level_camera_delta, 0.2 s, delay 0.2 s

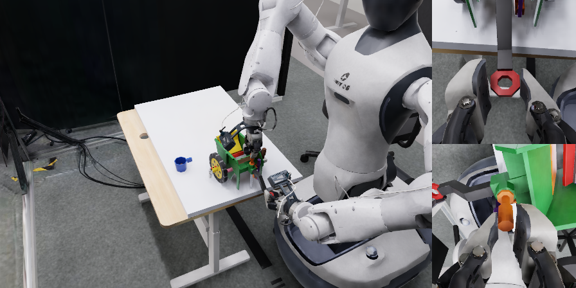R 131 798 921, 1 100 -3, -24 3 97, 14. L 189 892 818, -46 36 81, 87 0 49, 28. Camera 971, 0 63 78, 100 0 0

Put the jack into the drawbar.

R500502500501578497486 L500500499500500500472
